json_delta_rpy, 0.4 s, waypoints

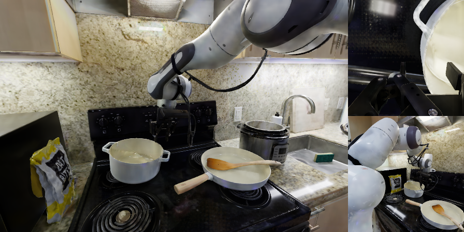R 747 132 121, 6 16 -98, -9 98 16, 60. Camera 99 379 424, 87 -43 -25, -45 -89 -2

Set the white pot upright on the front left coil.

{"arm": {"position": {"x": 4.3, "y": 12.9, "z": -80.3}, "grip": 0.68}}
